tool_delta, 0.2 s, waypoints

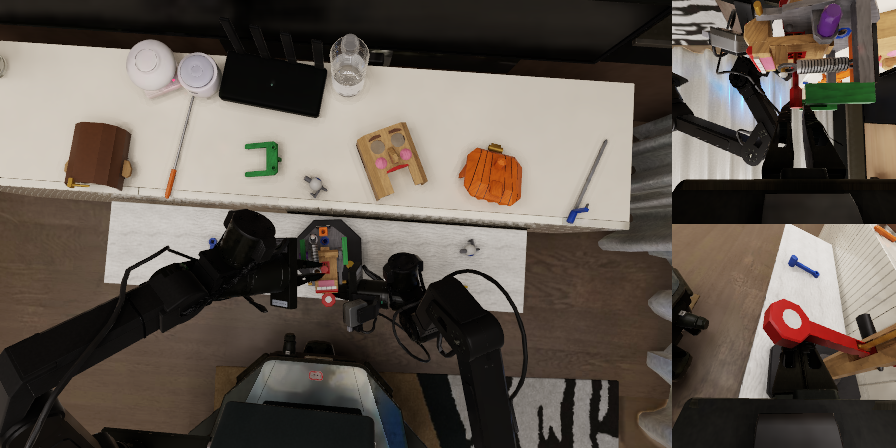R -22 889 -95, -96 28 6, -4 -32 95, 0. L -31 686 -41, 71 70 1, -1 -1 100, 12. Camera 870, -1 100 5, 100 1 0

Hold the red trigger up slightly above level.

R500500500500500500500 L506500506500500500488
